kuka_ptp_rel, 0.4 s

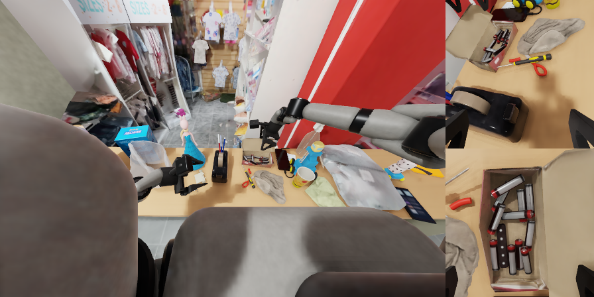R joints -58 47 -60 -98 10 40 -60, 533 -147 152, 5 25 -97, 99 -14 1, 87. L joints -71 90 -110 -120 19 -33 -10, 307 131 214, 37 -82 -43, -91 -24 -34, 75. Torso joints 707. Base. Camera 61 60 592, 70 0 -72, 0 -100 0

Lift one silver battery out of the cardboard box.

R: PTP_REL {A1 0.00, A2 0.00, A3 0.00, A4 0.41, A5 0.25, A6 0.03, A7 -0.13}
R: GRIP(47.1)
L: GRIP(76.1)
